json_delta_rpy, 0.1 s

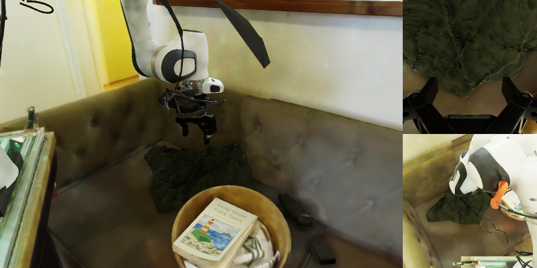R 504 252 210, 1 -1 -100, 53 -85 1, 84. Camera 249 -505 663, 30 83 -48, 94 -34 -1

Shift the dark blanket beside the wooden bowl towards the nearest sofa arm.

{"done": true}
